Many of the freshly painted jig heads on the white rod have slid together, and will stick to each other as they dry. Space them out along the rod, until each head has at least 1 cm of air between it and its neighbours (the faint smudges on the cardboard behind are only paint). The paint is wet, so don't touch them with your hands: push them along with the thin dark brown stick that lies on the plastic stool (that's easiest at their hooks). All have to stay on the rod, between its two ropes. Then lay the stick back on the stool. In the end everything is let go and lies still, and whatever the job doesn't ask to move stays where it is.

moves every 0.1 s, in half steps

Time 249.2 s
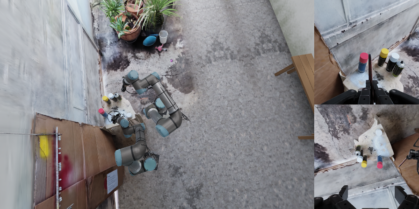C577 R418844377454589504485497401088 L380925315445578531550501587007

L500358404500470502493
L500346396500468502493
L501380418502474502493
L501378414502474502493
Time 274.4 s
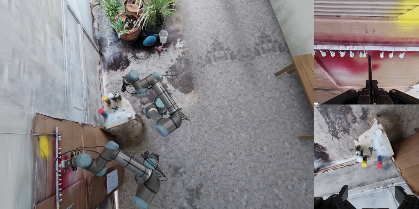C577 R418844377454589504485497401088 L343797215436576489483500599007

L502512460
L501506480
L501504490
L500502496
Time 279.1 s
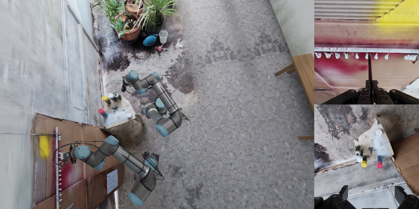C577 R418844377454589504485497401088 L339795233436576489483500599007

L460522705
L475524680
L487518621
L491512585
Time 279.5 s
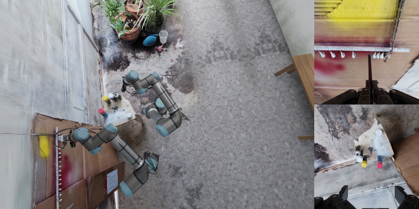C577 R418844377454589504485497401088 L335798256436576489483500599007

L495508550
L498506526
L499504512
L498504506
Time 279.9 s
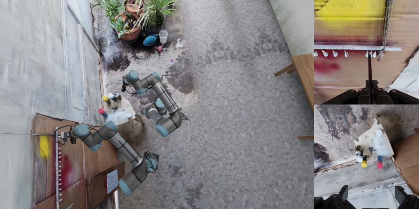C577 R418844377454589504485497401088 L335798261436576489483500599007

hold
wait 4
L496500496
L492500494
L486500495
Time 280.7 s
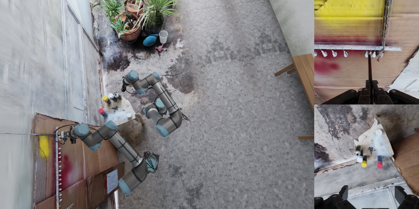C577 R418844377454589504485497401088 L334799261436576489483500599007

L484502495
L480502495
L480502495
L478502495
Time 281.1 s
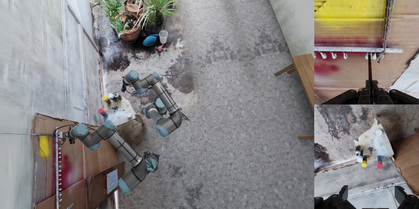C577 R418844377454589504485497401088 L332799260436576489483500599007

L478502495
L485502485
L492500474
L500500464
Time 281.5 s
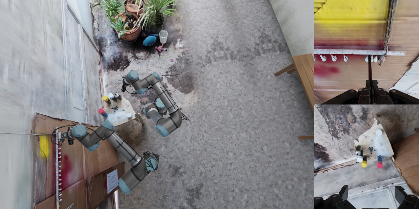C577 R418844377454589504485497401088 L330799259436576489483500599007

L503500456
L507498451
L506498460
L506500464
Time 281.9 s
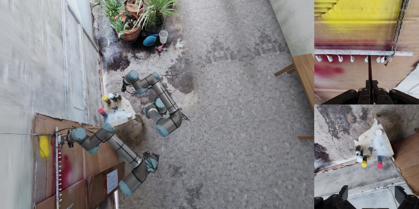C577 R418844377454589504485497401088 L330799254436576489483500599007

L506500468
L513498477
L517496485
L524496495
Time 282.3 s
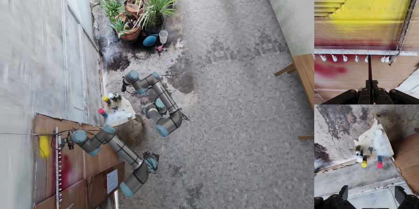C577 R418844377454589504485497401088 L331799251436576489483500599007

L528496502
L527496510
L525496519
L516498527
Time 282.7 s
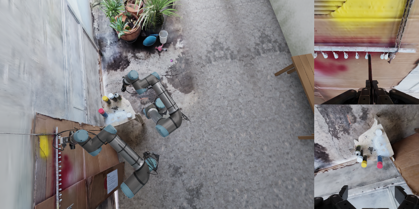C577 R418844377454589504485497401088 L334799252436576489483500599007

L508498536
L502498542
L497500546
L495500548
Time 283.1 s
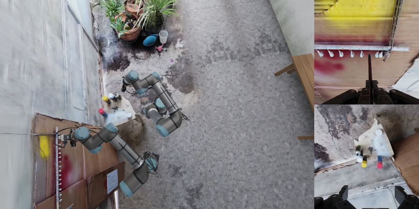C577 R418844377454589504485497401088 L335799256436576489483500599007

L493500549
L494500538
L496500532
L498500526
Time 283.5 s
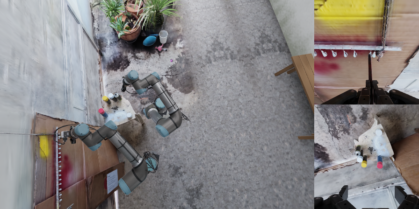C577 R418844377454589504485497401088 L334799261436576489483500599007

L493500518
L491500515
L486500507
L484502503
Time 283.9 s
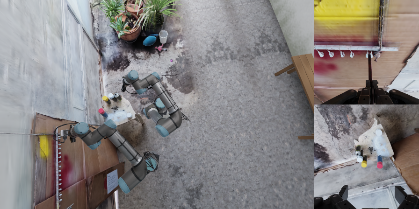C577 R418844377454589504485497401088 L333799263436576489483500599007

L482502499
L480502497
L478502497
L478502495
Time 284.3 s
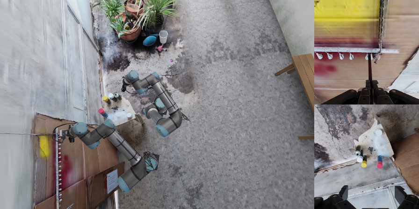C577 R418844377454589504485497401088 L331799263436576489483500599007

L485502485
L492500472
L496500472
L502500468
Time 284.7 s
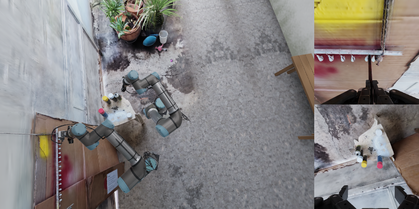C577 R418844377454589504485497401088 L329799261436576489483500599007

L504498468
L511498477
L517498485
L524492493
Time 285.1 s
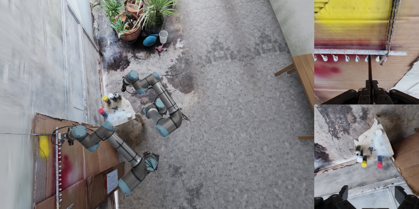C577 R418844377454589504485497401088 L330799258436576489483500599007

L528488498
L538478504
L546470505
L573448512
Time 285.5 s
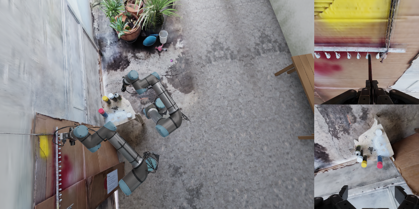C577 R418844377454589504485497401088 L334797258437577489483500599007

L597428514
L583438513
L563454508
L538472504
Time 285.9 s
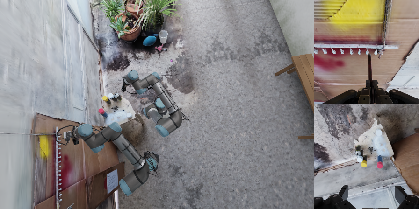C577 R418844377454589504485497401088 L344790260437577489483500599007

L520486501
L510492499
L506494500
L502496500
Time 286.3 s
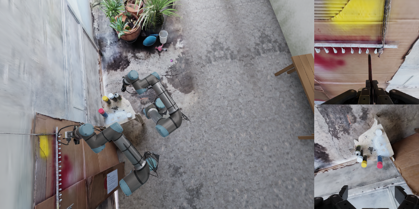C577 R418844377454589504485497401088 L346789260436576489483500599007

hold
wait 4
L496506506
L489518525500502498493
L479538553500506498493
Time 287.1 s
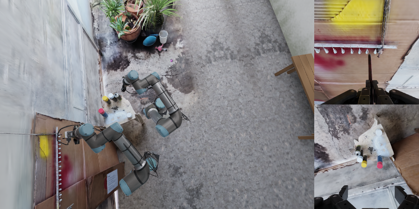C577 R418844377454589504485497401088 L345789261436576490483500599007

L465564592498512496493
L454594631498518494493
L444624668498522494493
L438658702498528492493
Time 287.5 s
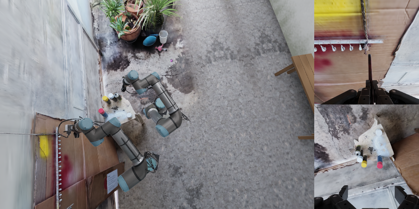C577 R418844377454589504485497401088 L340799275437577493490500599007

L452630663498522494493
L453656683498526494493
L456686703500530494493
L466654664500524494493
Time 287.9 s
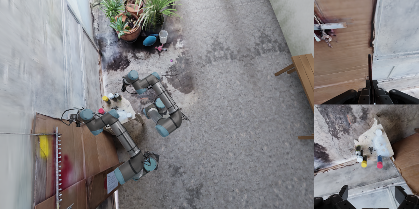C577 R418844377454589504485497401088 L334817297439579500500501600007

L467690690500530494493
L478646640498522494493
L482688669498528494493
L487734695498534494493
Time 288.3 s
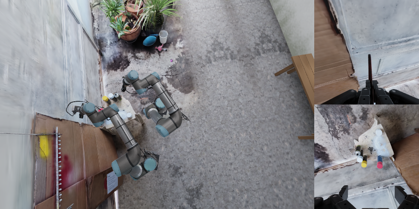C577 R418844377454589504485497401088 L330837317441580506511501599007

L493698661498528494493
L503742680498534494493
L506682632500526496493
L517728651500532496493
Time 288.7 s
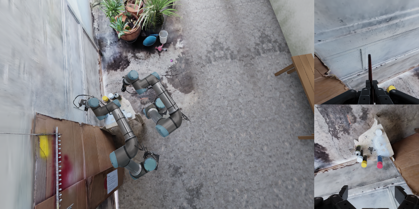C577 R418844377454589504485497401088 L330863338444582513524501597007

L517676611500526496493
L530730632500532496493
L526680599498526498493
L541732616498532498493
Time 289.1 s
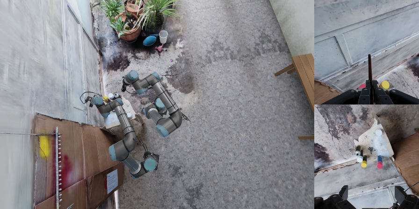C577 R418844377454589504485497401088 L332887353447582520536501593007

L535682586498526498493
L552732599500534498493
L572776602500540498493
L563730582500534498493
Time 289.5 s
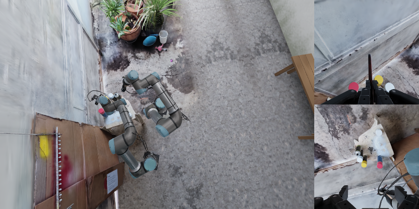C577 R418844377454589504485497401088 L338913365450582527548500588007

L583764579500538498493
L563694552500528498493
L583728547500532498493
L598752538500538500493
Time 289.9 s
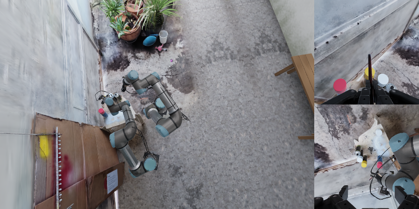C577 R418844377454589504485497401088 L346940373455583534559500580007

L584708527500532500493
L599728518500536500493
L611734506500538500493
L590686501500530500493
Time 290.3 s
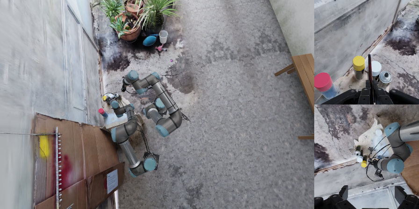C577 R418844377454589504485497401088 L357967376460582540571500571007

L600694490502532502493
L603692478502532502493
L610694467502534502493
L612688459502534502493
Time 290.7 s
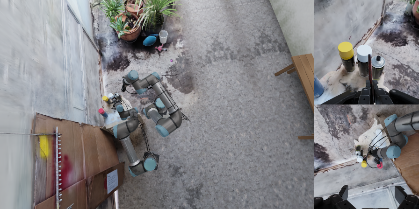C577 R418844377454589504485497401088 L369990374465582546580500561007

L606670456502532502493
L594644456502528502493
L576614459500522502493
L556582469500516502493
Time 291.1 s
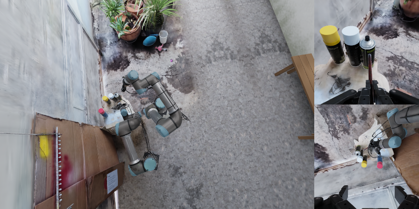C577 R418844377454589504485497401088 L380999370470581551586500551007

L537554478500510500493
L523532485
L514518491
L508512494
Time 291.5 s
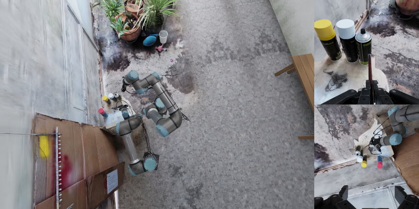C577 R418844377454589504485497401088 L383999368472581552588500548007

L506508496
L504506496
L504506498
L502504498
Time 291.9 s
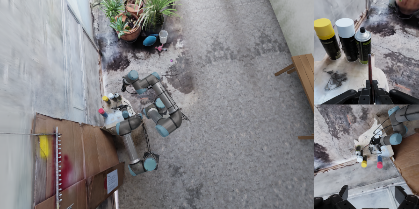C577 R418844377454589504485497401088 L384999367472581552588500548007

hold
hold
L496518506
L491566517
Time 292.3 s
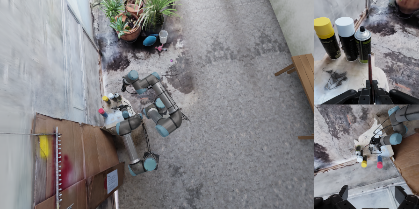C577 R418844377454589504485497401088 L384999367472581552588500548007

L484630529
L480694531
L479734523
L483740509
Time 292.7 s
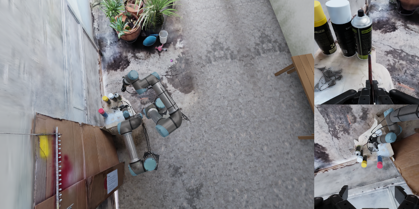C577 R418844377454589504485497401088 L382999371472581552588500547007

L488702499
L492640494
L496584494
L496542496
